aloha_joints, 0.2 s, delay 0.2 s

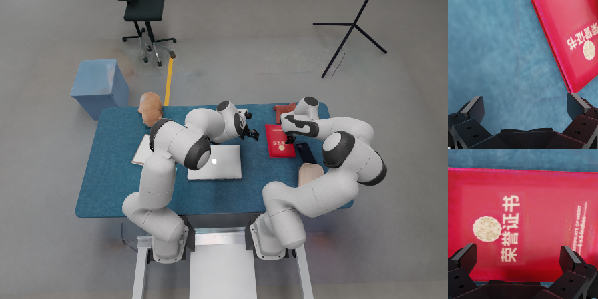R joints -76 33 55 -130 -33 142 -133, 501 -397 69, 1 13 -99, 100 2 1, 85. L joints -32 29 -6 -115 -49 150 -17, 479 -185 83, -6 -48 -87, -38 -80 47, 85. Camera -189 -10 1253, 46 -2 -89, -3 -100 1
[-0.559, 0.506, -0.109, -2.012, -0.859, 2.623, -0.294, 1.00, -1.322, 0.578, 0.964, -2.261, -0.580, 2.477, -2.329, 1.00]

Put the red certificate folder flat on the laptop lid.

[-0.677, 0.709, -0.097, -1.701, -0.892, 2.663, -0.714, 1.00, -1.261, 0.709, 0.875, -2.023, -0.607, 2.351, -2.434, 1.00]
